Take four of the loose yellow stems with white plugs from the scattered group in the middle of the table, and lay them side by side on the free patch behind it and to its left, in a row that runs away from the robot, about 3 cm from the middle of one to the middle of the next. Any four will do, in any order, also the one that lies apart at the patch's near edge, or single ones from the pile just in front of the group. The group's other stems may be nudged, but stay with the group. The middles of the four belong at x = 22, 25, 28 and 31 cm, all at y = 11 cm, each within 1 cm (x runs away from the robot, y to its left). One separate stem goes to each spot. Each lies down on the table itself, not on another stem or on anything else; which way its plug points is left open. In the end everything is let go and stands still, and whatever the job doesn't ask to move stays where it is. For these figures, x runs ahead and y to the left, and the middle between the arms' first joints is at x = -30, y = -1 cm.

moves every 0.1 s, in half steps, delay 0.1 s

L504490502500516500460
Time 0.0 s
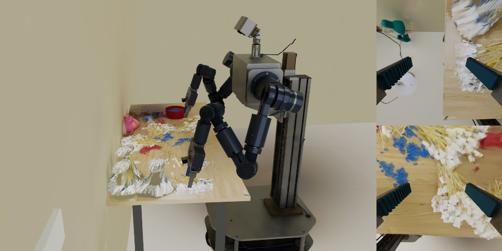C520 R493690801469595497490500599092e543669837 L498694588476597499493499600092e556672572

L505478507498534500460
L504486504498520500460
L500496500500504500461e498488478
L498498500500502500478e500490480
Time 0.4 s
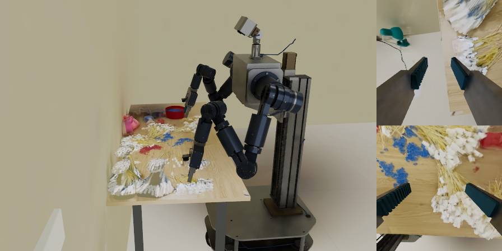C520 R493690801469595497490500599092e543669837 L499692589476597502507500600031e556670570

L498498500500502500494
hold
hold
hold
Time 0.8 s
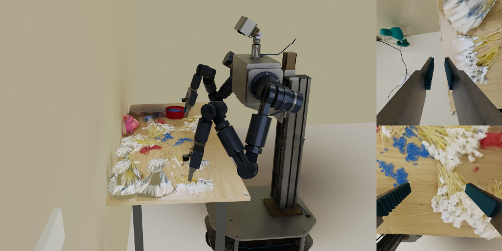C520 R493690801469595497490500599092e543669837 L499692589476597502508500600018e555670568

L497502508500504498500e494500503
L491510533502514496500e486502519
L481518566505530494500e476504536
L476524596505544492500e465504553
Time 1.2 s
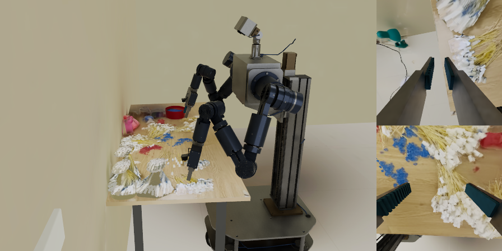C520 R493690801469595497490500599092e543669837 L497694594479598505516499599018e553670571

L474526624505552492500e457500568
L476522644505562494500e454496580
L480514657504570496500e451490588
L486506663504572498500e451480594
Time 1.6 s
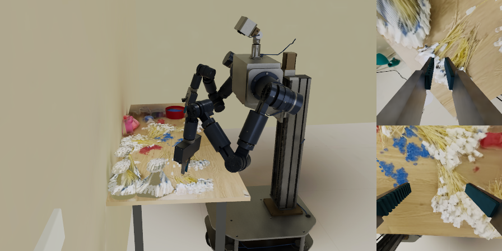C520 R493690801469595497490500599092e543669837 L492699626490598516563493578018e543669588

L494498664502574500500e455474594
L501492657502572504500e459468592
L506486643499566506500e467466587
L508482623499558508500e474464578
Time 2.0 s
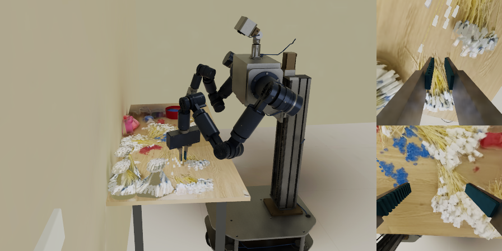C520 R493690801469595497490500599092e543669837 L492699660499598520594495533018e535663607

L508482599499550508500e482468563
L509486571497536506500e487474547
L506492541498520504500e493484525
L503496514500506502500e497496508
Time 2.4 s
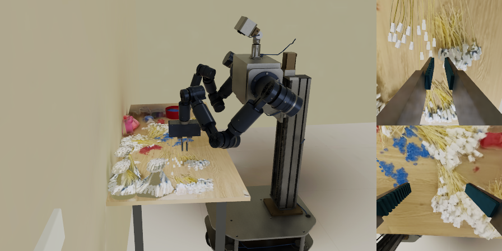C520 R493690801469595497490500599092e543669837 L493696677499598519600500505018e532658618

hold
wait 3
L492522501e501504494
L472568499500502500500e506510482
L461602492e508516477
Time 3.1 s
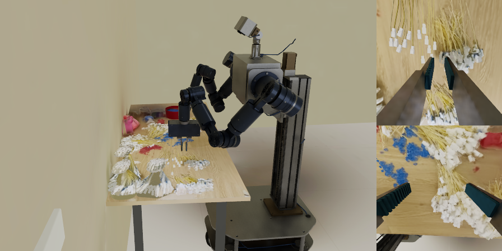C520 R493690801469595497490500599092e543669837 L491700677499598519600500504018e531658618

L471584489e508514481
L489534493e503506490
L498506500
hold
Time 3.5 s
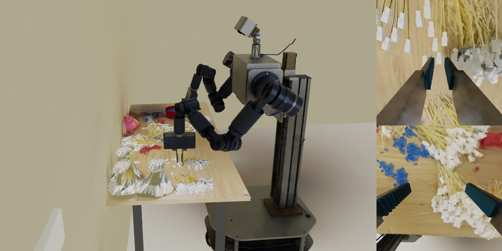C520 R493690801469595497490500599092e543669837 L487713676499598519600500504018e533660615

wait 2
L500502498
L500504498
L500504500
L498504500
L498504500
L500506498
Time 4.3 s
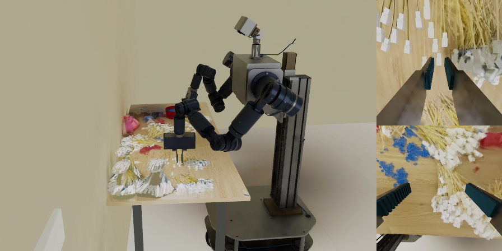C520 R493690801469595497490500599092e543669837 L486714676499598519600500504018e533660614

L500506498
L500506498
L498504500
L500504500
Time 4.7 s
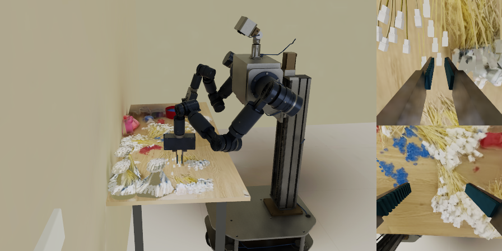C520 R493690801469595497490500599092e543669837 L486715676499598519600500504018e533661614

L500504498
L500504498
Le507504509
Le505504509
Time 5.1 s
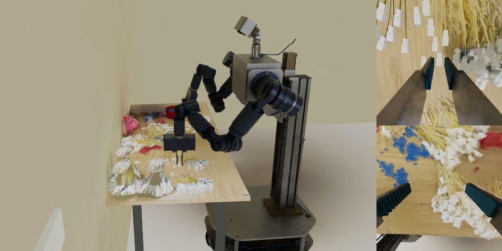C520 R493690801469595497490500599092e543669837 L486715675499598519600500504018e533661614

hold
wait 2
L500504500
L502508498
L502510498
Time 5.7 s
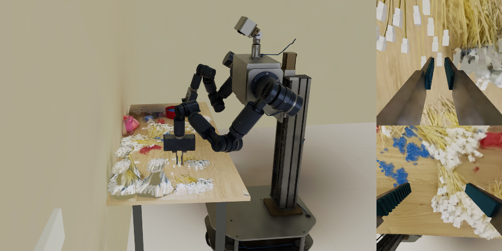C520 R493690801469595497490500599092e543669837 L487716675499598519600500504018e534662615

L500510498
L500508500
L500506500
L500502500500500500493
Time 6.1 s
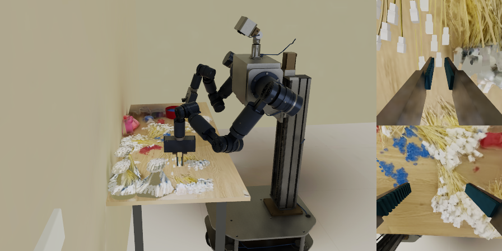C520 R493690801469595497490500599092e543669837 L487718675499598519600500504018e535662615

L500502500500500500493
hold
hold
L500500500500500500494
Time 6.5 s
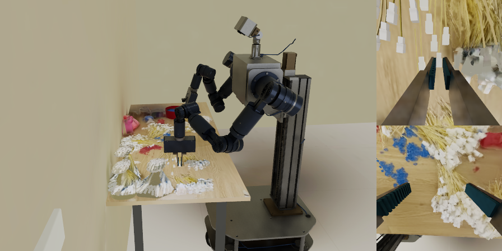C520 R493690801469595497490500599092e543669837 L487718675499598519600500504012e535662615

L500500500500500500494
hold
hold
hold
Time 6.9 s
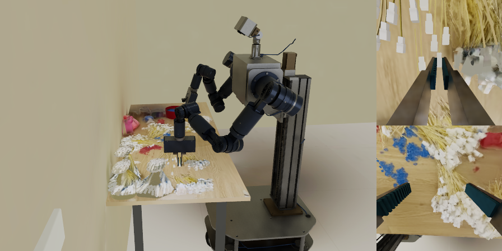C520 R493690801469595497490500599092e543669837 L487718675499598519600500504009e535662615

L500488500
L500476500
L500474500
L500472500
L500472500
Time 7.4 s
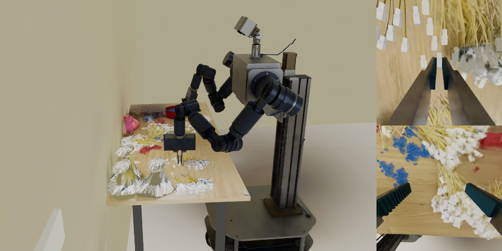C520 R493690801469595497490500599092e543669837 L487714675499598519600500504009e534661615

L498472500
L498484500
hold
hold
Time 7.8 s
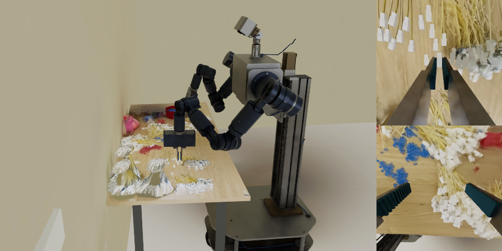C520 R493690801469595497490500599092e543669837 L487710675499598519600500504009e533660615

hold
L479504490500492504491e500500498
L426514460497472514491e501502490
L371522419493452525491e500504482
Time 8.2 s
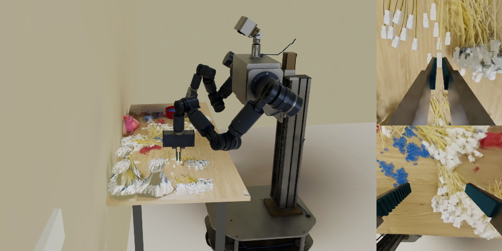C520 R493690801469595497490500599092e543669837 L479711671493598518599505513009e533660614

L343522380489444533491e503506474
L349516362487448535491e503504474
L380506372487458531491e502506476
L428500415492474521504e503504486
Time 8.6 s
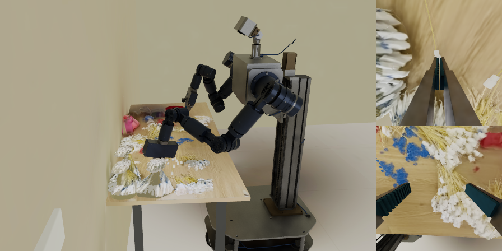C520 R493690801469595497490500599092e543669837 L448714644465594501582531548000e533661610

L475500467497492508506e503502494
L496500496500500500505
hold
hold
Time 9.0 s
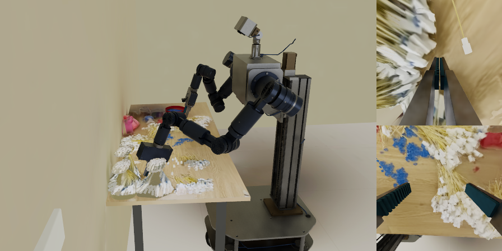C520 R493690801469595497490500599092e543669837 L445714640462592498579534551002e533661609

hold
L503498506505490494507
L509496515509484491507
L508494517509486491500
L507496513509486491513
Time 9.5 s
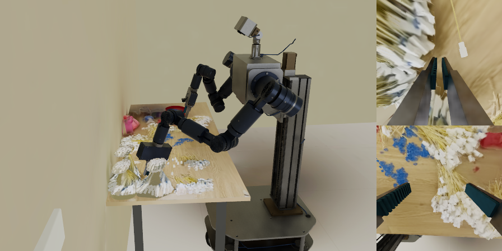C520 R493690801469595497490500599092e543669837 L446714642466594499577528558009e532659611

L507498515509486491513
L507498515509488491500
L505498511507490493500
L505498509507490495500
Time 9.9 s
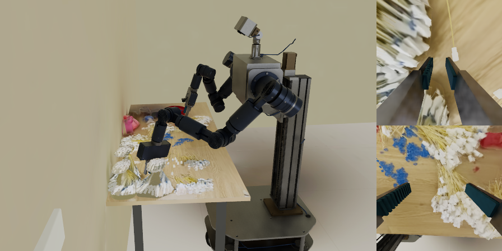C520 R493690801469595497490500599092e543669837 L447714645473596503571518568022e530656614

L505498511507490495500
L505500509505492494500e489486493
L503498508505492494500e489488489
L504498504505494494500
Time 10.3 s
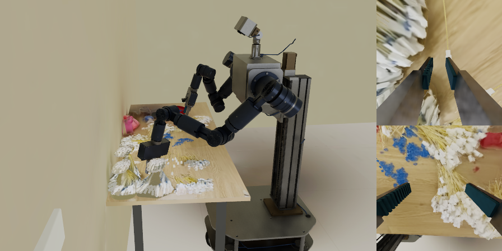C520 R493690801469595497490500599092e543669837 L449714647477597505568513573022e528654615

L503498506504494496500
L502500504502494496500
L502500504502496496500
L501498506504496498500
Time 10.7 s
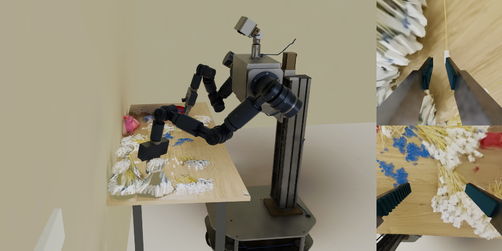C520 R493690801469595497490500599092e543669837 L449713647480598507564508576022e527652615

L502500504504496498500
L504500504502496496500e493494489
L504500504502496496500e491492489
L502500502502496498500
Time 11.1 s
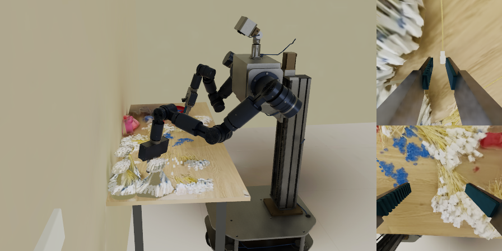C520 R493690801469595497490500599092e543669837 L450713649482598508562505578022e526651614

L502500504502496498500
L502500504502496496500
L502498504502494496500
L502498504504494498500
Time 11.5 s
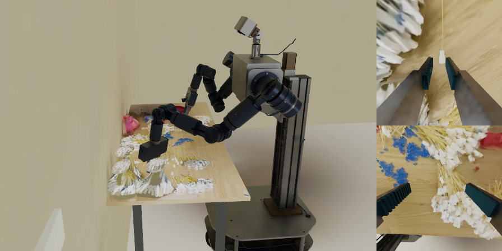C520 R493690801469595497490500599092e543669837 L450714649483598509560503580022e526650614

L502500504504496498500
Le493492489
Le493494489
hold
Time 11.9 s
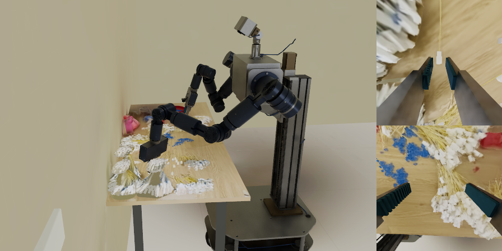C520 R493690801469595497490500599092e543669837 L451714650484598511558500582022e525650613

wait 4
L502504502
L502510500
L500516500
L500520500
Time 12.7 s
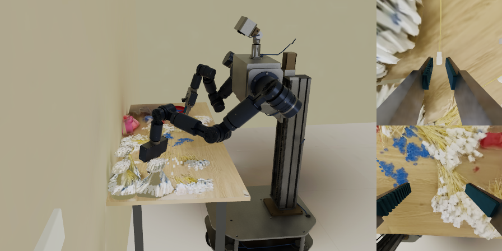C520 R493690801469595497490500599092e543669837 L450715650484598511558500582022e525650613

L500516500
L500512500
L500508500500500500492
L500506500500500500492
